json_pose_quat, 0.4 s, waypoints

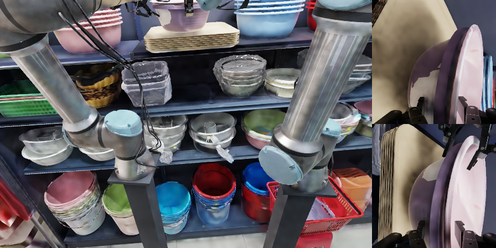R 422 122 512, 83 17 -53, 52 12 85, 48. L 471 255 512, 50 -68 -54, 32 -43 84, 51. Camera -559 -4 559, 83 14 -53, 13 -99 -6
{"right": {"position": [0.422, 0.122, 0.512], "rotation": [0.307, 0.548, 0.682, 0.373], "gripper": 0.048}, "left": {"position": [0.471, 0.255, 0.512], "rotation": [0.458, 0.832, 0.275, 0.148], "gripper": 0.051}}

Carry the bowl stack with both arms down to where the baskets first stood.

{"right": {"position": [0.414, 0.122, 0.521], "rotation": [0.307, 0.549, 0.681, 0.375], "gripper": 0.008}, "left": {"position": [0.463, 0.254, 0.522], "rotation": [0.460, 0.831, 0.274, 0.149], "gripper": 0.012}}
